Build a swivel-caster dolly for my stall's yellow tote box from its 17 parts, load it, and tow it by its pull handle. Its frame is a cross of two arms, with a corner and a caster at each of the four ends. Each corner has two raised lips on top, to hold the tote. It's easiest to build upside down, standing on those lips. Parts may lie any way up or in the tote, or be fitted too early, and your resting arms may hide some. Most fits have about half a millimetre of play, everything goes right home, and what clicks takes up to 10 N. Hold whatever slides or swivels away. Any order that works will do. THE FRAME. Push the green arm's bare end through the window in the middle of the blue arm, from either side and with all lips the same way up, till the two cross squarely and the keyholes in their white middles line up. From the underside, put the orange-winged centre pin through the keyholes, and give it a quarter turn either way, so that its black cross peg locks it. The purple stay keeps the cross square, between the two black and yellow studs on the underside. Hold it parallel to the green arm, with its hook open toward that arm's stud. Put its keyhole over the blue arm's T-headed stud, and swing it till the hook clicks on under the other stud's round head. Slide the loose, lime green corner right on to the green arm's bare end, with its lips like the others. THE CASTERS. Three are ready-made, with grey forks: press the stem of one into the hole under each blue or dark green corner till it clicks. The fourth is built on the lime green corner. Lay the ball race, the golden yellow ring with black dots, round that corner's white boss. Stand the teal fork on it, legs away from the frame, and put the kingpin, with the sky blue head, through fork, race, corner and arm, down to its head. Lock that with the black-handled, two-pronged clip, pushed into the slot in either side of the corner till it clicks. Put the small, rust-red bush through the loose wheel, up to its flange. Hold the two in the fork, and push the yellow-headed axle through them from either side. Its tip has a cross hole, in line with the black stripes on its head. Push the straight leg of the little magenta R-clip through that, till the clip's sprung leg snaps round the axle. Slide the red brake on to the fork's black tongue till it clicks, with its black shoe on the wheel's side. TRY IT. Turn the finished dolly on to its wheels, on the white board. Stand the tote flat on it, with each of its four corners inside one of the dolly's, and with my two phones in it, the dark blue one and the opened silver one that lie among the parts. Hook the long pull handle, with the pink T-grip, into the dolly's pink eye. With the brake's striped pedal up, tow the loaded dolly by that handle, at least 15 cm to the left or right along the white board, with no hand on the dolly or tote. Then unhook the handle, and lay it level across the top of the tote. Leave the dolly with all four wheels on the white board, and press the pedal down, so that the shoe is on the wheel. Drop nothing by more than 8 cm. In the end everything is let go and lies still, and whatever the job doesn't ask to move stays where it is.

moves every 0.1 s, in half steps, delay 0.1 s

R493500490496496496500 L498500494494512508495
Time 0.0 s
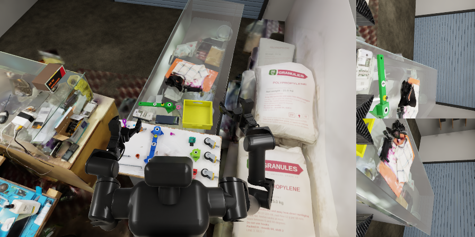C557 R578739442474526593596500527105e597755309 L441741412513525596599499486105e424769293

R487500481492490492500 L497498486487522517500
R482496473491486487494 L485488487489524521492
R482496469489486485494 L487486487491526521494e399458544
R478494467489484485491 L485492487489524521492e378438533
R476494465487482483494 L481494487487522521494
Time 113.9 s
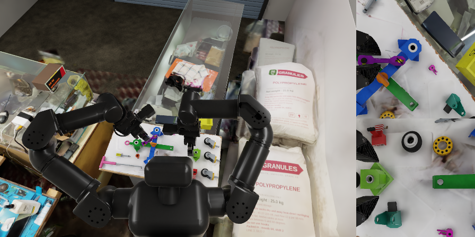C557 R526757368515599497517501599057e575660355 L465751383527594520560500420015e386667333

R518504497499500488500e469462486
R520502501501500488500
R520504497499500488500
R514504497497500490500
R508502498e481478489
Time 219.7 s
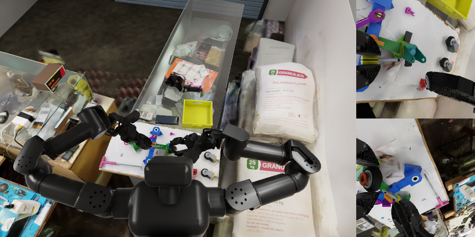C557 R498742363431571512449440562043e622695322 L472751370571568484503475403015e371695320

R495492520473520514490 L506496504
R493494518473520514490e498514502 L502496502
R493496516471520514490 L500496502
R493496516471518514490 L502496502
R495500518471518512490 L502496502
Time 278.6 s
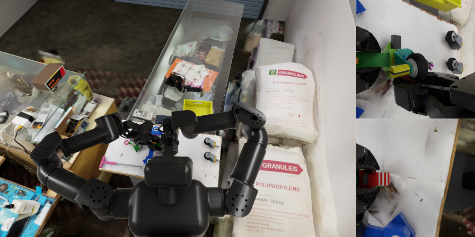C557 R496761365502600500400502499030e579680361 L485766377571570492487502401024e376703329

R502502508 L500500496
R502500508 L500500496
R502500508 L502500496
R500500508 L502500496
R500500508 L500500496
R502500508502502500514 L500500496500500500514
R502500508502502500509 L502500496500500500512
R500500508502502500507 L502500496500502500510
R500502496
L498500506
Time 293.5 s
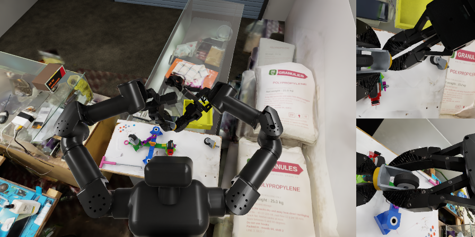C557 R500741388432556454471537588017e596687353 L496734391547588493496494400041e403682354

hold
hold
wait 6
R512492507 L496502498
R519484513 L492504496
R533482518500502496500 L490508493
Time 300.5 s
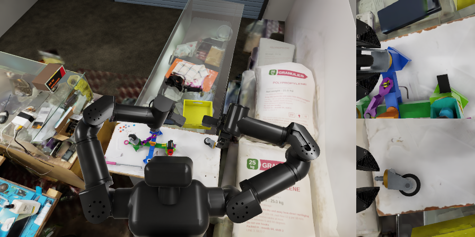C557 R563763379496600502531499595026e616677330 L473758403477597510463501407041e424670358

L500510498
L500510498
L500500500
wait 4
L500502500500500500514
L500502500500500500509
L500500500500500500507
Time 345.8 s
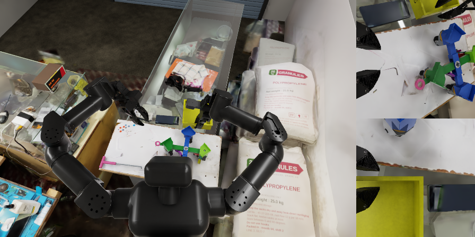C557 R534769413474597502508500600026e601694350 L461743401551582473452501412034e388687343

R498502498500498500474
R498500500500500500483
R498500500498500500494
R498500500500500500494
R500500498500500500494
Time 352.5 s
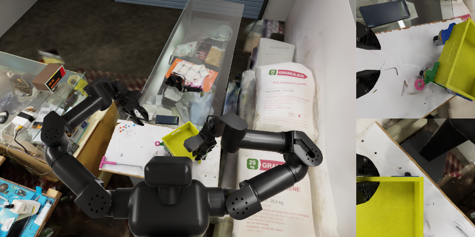C557 R528742351480597485441500581007e617681329 L461743401551582473452501412035e388687343

hold
hold
hold
hold
R500502498500500500514
R500502498500500500512
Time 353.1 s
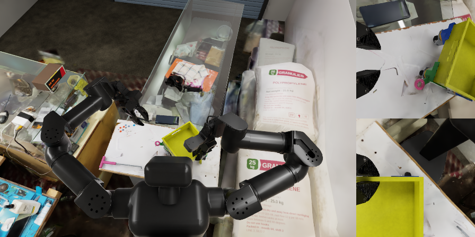C557 R528742351479597486441499581008e617681329 L461743401551582473452501412035e388687343

R500500500500500500510
hold
hold
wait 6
R508470504
R513438509
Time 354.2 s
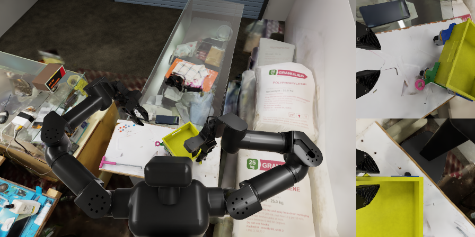C557 R529741351480597485441501581018e617680329 L461743401551582473452501412035e388687343

R502420530502506502507
R489420543502510504507
R472422562502516506512
R461424578502522506509
R462442572500520506520
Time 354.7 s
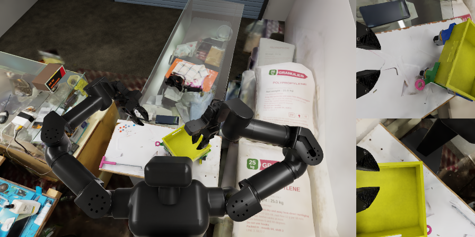C557 R525721364475596488451498587029e613674333 L461743401551582473452501412035e388687343

R466458560500516506517
R469464556500514506512
R478474537500510504505
R476486541500512504516
R469492556500516506515
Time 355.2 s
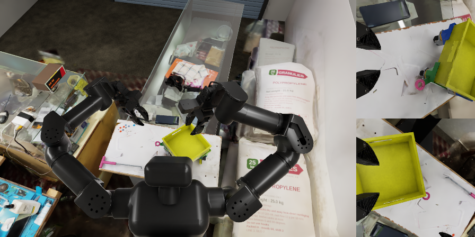C557 R519714376470595491461497592048e605669340 L461743401551582473452501412035e388687343

R466496562498516506510
R478500541498510504500
R480516539498510504516e480518527
R473528550498514506515
R467536554496516508511
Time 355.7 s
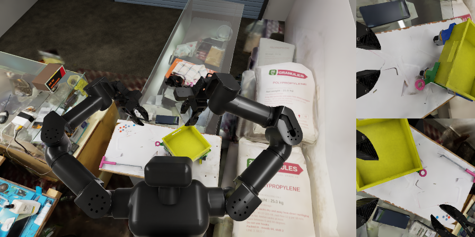C557 R511715391464593495475495597070e598670347 L461743401551582473452501412035e388687343

R478524535496510504500
R482530529496508504507
R478542539498510504506
R476554541496512506505
R482538525496508504500
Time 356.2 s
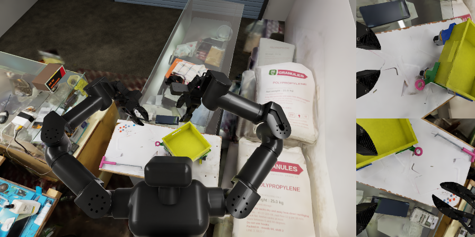C557 R505724402460591498485496599079e592676353 L461743401551582473452501412035e388687343

R485540523496506504500
R480550533498508504500
R478562535496510504500
R485544521498506504500
R487544519498506504500
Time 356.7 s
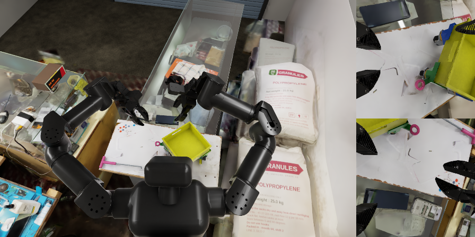C557 R501736409457590499492498600079e588683357 L461743401551582473452501412035e388687343

R482552529498508504500
R478564531496508504500
R485546519496504502500
R489546519496506502500
R484554529498508504500e481546511
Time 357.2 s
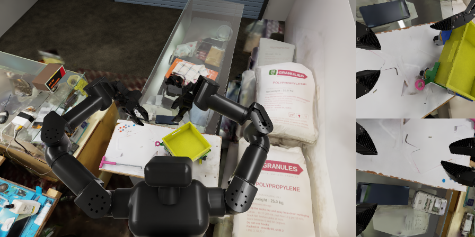C557 R497748417454589501499499600079e584691360 L461743401551582473452501412035e388687343

R482564527498508504500e479552511
R483546515496504504500
R487536515498504504500
R489534517
R491534512498504502500
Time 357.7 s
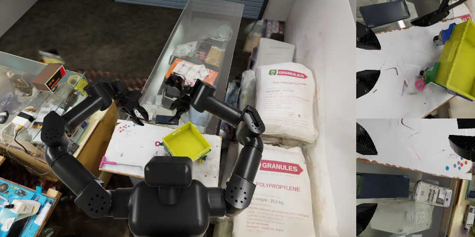C557 R494760423452588502504500600079e580699362 L461743401551582473452501412035e388687343

R491526510
R494522508498502502500
R494518508
R496516506
R494516506500502502500
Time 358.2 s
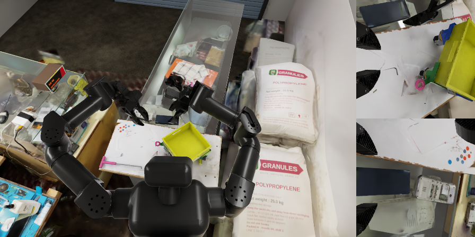C557 R493764425451587502506501600079e578702363 L461743401551582473452501412035e388687343

R494516506
R494514504
R494508504
R498504502
hold
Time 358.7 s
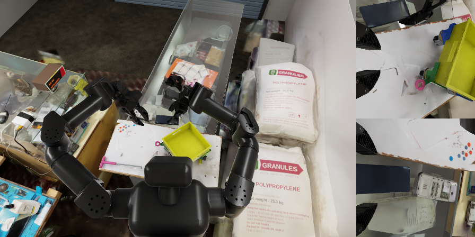C557 R492767426450587502507501600079e577703363 L461743401551582473452501412035e388687343

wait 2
R494506502498500498500
R492510504498500496500
R488518501
R488522501
R488524499
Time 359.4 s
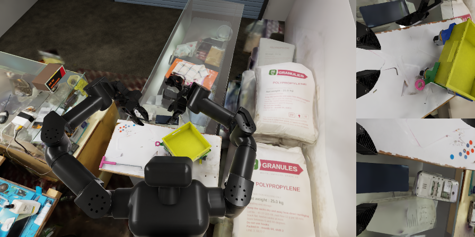C557 R490770427452587502507502600079e574704364 L461743401551582473452501412035e388687343

R490520499
R492516500
R492514500
R494508500
R494510500
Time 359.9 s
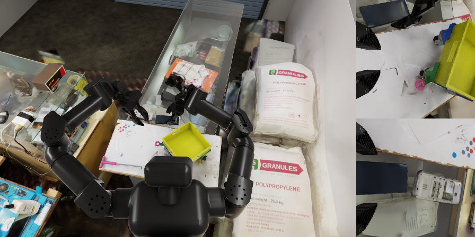C557 R488774427452588502507502600079e572706364 L461743401551582473452501412035e388687343

R494512502
R494512500
R498506500498500500460
R500502500500500500460
R500500500500500500460
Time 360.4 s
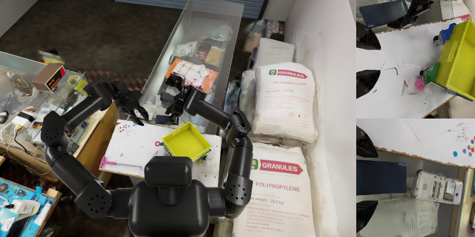C557 R487776427452588502507502600065e571707364 L461743401551582473452501412035e388687343

R498500498500500500460
R500500498500500500460
R500500498500500500460
hold
hold
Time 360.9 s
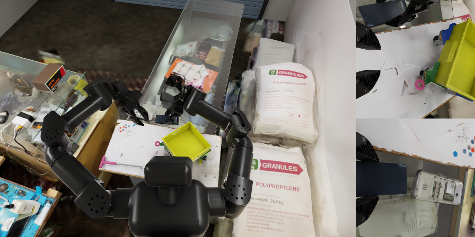C557 R487776427452588502507502600058e571707364 L461743401551582473452501412035e388687343

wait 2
R500470498 L498504504502500502506
R502440498 L498506508502500504506
R498440504 L498504508
R500440496502496500490 L497508512502498506507
R505436482500494500490 L495514518504496508506
R505422484502492500490 L495514520504496508500
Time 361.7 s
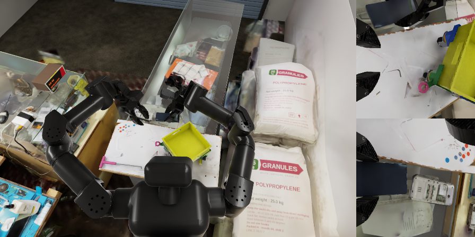C557 R488763424453588500505503600058e573701364 L461745404548584475453501412043e390687345

R502444492 L493510514502498506500
R505448486504494500490 L493512516502498508511
R514442471502490500490 L493518524503496512511
R514430469502488500490 L492520528505496514508
R507450482502492500490 L495512520504496508500
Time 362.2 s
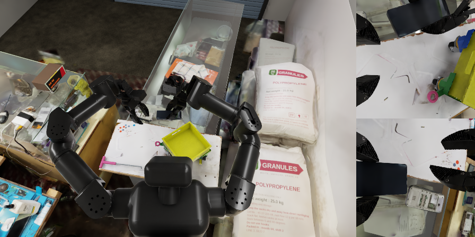C557 R491749418453588496498503600058e578693363 L459749409541589479455500411054e393686347

R509452477502490500490 L493514522504496508512
R516446463502486500490 L490520529505494514512
R518438461504486500490 L490524531505494516509
R510458475502490500490 L493516522503496510500
R510458471502490502490e519490491 L493516524505496510522
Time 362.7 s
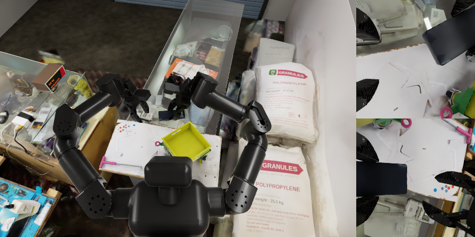C557 R495738410454589493489502599058e584687360 L458753415533593484458499409066e397685351

R517452457502484502490e527488486 L490522531507494514522
R521444453502482502490 L490524531507494514517
R514462473502490500490 L493516522503496510507
R514464469502488500490 L493516522503496510500
R519462451502482500490 L490522529505494512500
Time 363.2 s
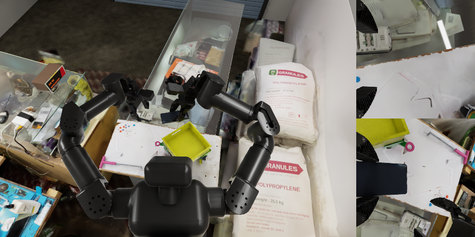C557 R499729400455588486476503597058e589683357 L456757423523597490462500407088e402685353

R523456447504482502490 L488526531507494514500
R514468465502488502490 L491518519503496510500
R516472463502486502490 L493516518504496508500
R521472445500480502490 L490518525505496512500
R526468439502480502490 L490522525505496512500
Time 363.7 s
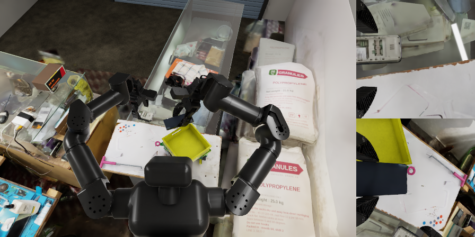C557 R505722387457588480462503593058e596682352 L454762429513599496466501406088e407685356

R516478461502486502490 L495516516504496508500
R518492459502486504490 L493514514502496506500
R525502443500480504490 L493514518504496508500
R528504438500478502490 L491516517506496508500
R516502459500486502490 L495512512504498506500
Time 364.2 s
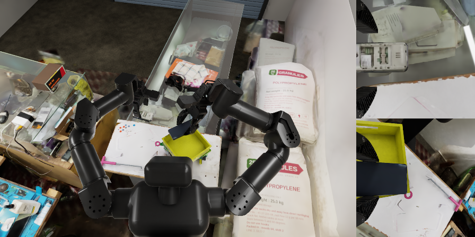C557 R510720375458587474450502586058e603682347 L453765433507600500468502405088e411686358

R510514475500492502490 L496508506
R507526482500494502490 L496506504
R505528484500494502490 L496504504500498502500
R505524488 L498504504
R505520490 L498504502
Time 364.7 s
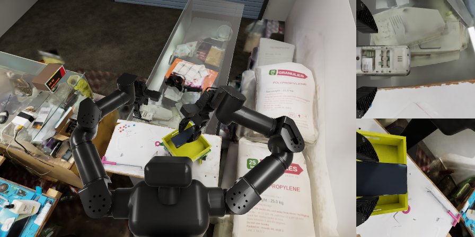C557 R513726369459586471444501583058e608686343 L453766435505600501469503405088e413686359

R504516492502496500490 L496504502
R502512494 L496504502500500502500
R502512494 L496504500
R502512494500498500490 L498504500
R502512494 L498504500
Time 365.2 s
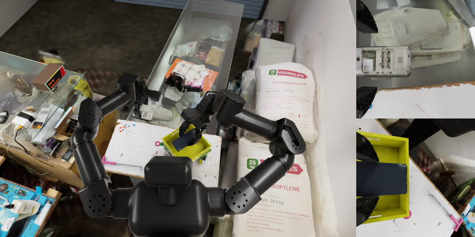C557 R513729367460587470442501581058e609687342 L452766436504600501469502405088e413686359

R502508498
hold
hold
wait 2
R500522502
R500542502
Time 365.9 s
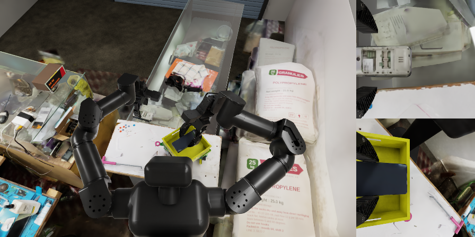C557 R514732367460587471442500581058e610689341 L452766436504600501469502405088e413686359

R500540496
R500534496
R500530498
R502528498
R500520498
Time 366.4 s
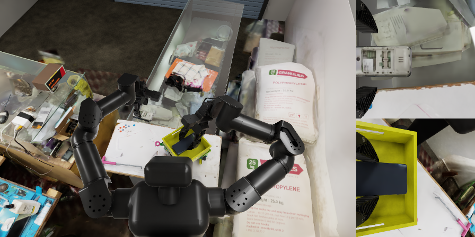C557 R514740367460587471442500581058e611692341 L452766436504600501469502405088e414686359

R500516498
R500514498
R500514500
R500516500
R500516498
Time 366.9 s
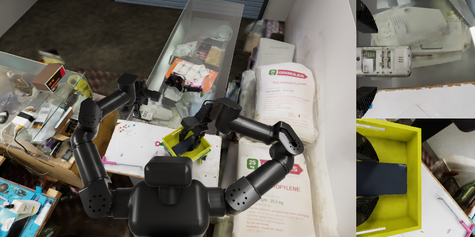C557 R514744367460587471442500581058e611693340 L452766436504600501469502405088e414686359

R500508498
hold
hold
hold
R500504500
R500508500
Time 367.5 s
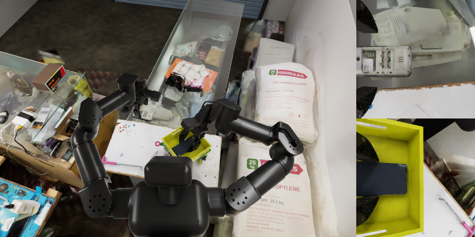C557 R514746367460587470442501581058e611694340 L452766436504600501469502405088e414686359

R500510500
R500510500
R500510500
R500500500
R500500500
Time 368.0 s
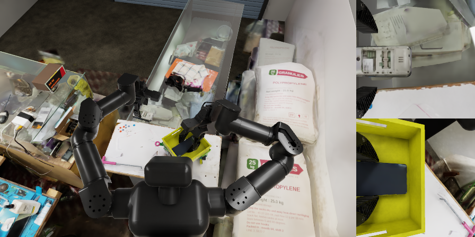C557 R514747367460587471441500581058e611694340 L452766436504600501469502405088e414686359

hold
hold
R500502500500500500514
R500500500500500500510
R500500500500500500508
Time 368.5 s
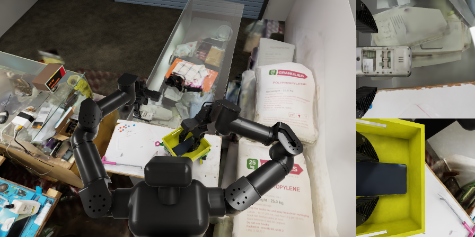C557 R514747367460587471441500581065e611694340 L452766436504600501469502405088e414686359

hold
hold
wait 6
R500482500 L502506498500498504500
R500462500 L502512494500494508500
R498446502 L502524494
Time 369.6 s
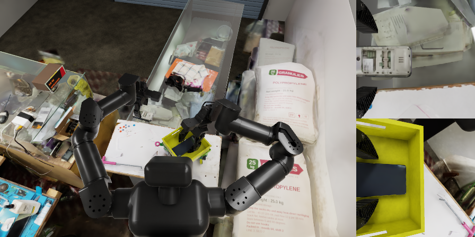C557 R514744367460587470441501581066e611693340 L452768435501600501471501404088e414687360

R498448504 L502530496
R500456504 L500530498
R500464502 L500524498
R500472502 L500518500
R498476502 L498512500
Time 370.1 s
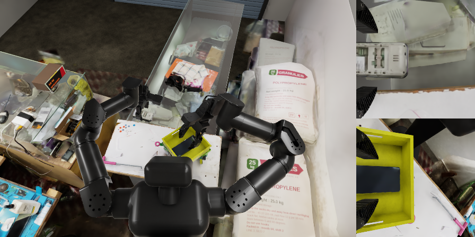C557 R514734367460587471441500581066e610689341 L453774435500600501472501404088e415689360

R498480502 L498508500
R500482502 L500506502
R500482500 L500506502
R500482500 L500506500
R500482500 L500504500
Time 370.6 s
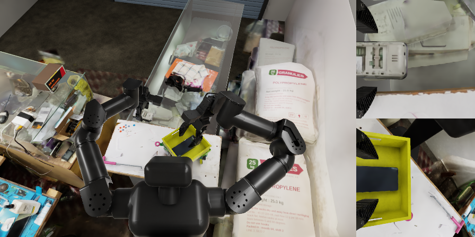C557 R514730367460587471441500581066e610688341 L453776435500600501472501404088e416690361

R500488500
R498492500 L500502500500500500460
R498496500 L500502500500500500460
L500500500500500500460
L500500502500500500460
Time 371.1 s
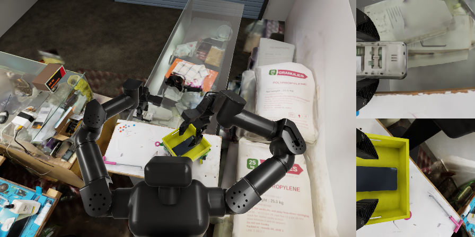C557 R514729367460587471441500581066e610687341 L453776435500600501472501404064e416690361

L500500502500500500460
L500500500500500500460
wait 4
R504492504 L504472494500502500490
R510482509 L511442489
R506484508 L508446494502502498490
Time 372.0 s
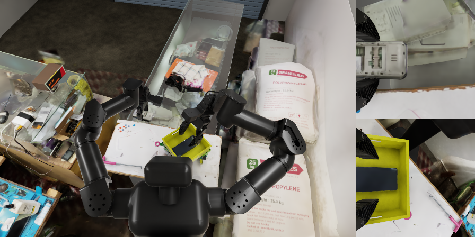C557 R515727368460587470441501581066e609687341 L453771433499600500471500404064e415688360

R507482512 L519450487502506498490
R511474515 L528448472500508498490
R513470517504502500500 L534438470500510498490
R509480513 L523454481500506500490
R517464521 L532440472500508500490
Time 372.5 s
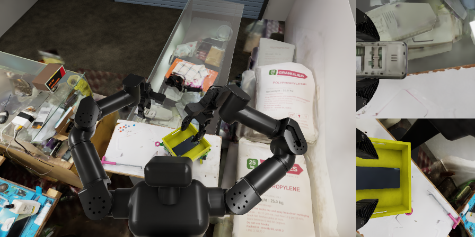C557 R517721370460587471442500581066e609684341 L458759428500600501465501406064e412680358

R528442532502502498500 L547420453500512498490
R534428542504504498500e494462496 L559404447502516498490e491458483
R535424544e492460496 L557406445502516498490e497462486
R536458542502500500500 L553426451502516498490
R532492540502498500500 L542440460502512498490
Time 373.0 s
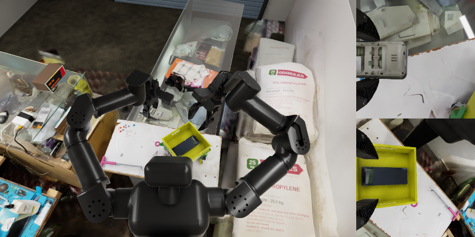C557 R524707378460588472442499582066e608679341 L470741416500600500454500411064e412672355

R534510534498496500500 L538448462500510498490
R523508523 L528462474500508500490
R515532517498496502500e504498494 L532466472502510500490
R513556513498492502500e506506494 L540464460500512500490
R519568513496494500500 L547456453500514498490
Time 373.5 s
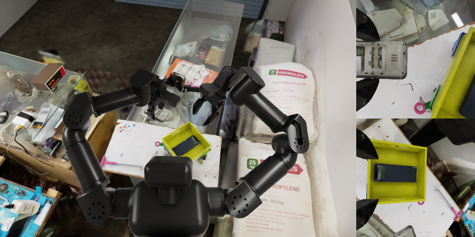C557 R530710384460587470438499579066e608679341 L478731407500600500446500416064e413666353

R512548509 L532470470500508498490
R510548507496496502500 L534478468502508500490e513474491
R510554509496494504500 L543480454500512500490e519470491
R512566509494494504500 L547474449500516500490
R508546504e502504500 L532482468502510500490
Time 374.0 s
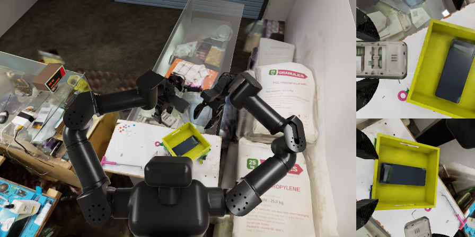C557 R532723386460585466434499575066e609684341 L488725396501600500438500422064e417660352

R508542504498498502500e500500498 L536492464502510500490
R512546507498496502500 L545498453500512498490
R512554507496494502500 L553498445500516498490
R508542504 L536496464500510500490
R504534502498498500500 L534504464500510500490
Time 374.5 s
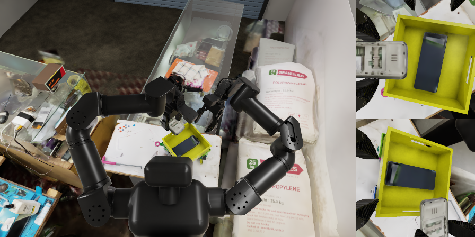C557 R534734388460583462431500572066e609688342 L499724385501600500429501429064e422657352

R504536502498496502500 L543512454500512500490
R506540502 L549516447500514500490
R506532502498498500500e496496506 L534512462500510500490
R504520502e494490504 L528510470498508500490
R504514502498498500500 L526512471498508498490
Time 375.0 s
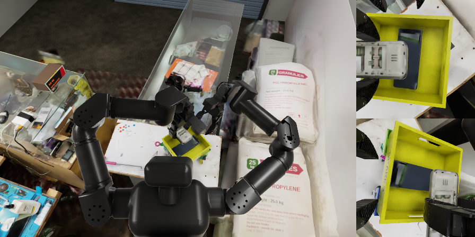C557 R535741388460582460429500570066e608689343 L508727376501600501423501436064e428657353

R502512502 L524512473500508498490
R502512500 L519510479
R502510498 L517508481498504500490
R502508498 L515506485
R502508498e498486502 L513504487500504500490
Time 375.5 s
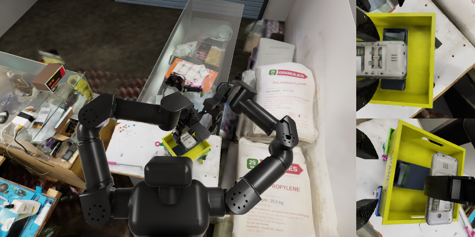C557 R535742389460582459428500570066e608689344 L513730371501600500420501439064e432658354

R502510500e496484502 L511502489
R504508500 L511502489500504500490e506512508
R500506500 L511504489e506514508
R500504500 L509504488
L504500494
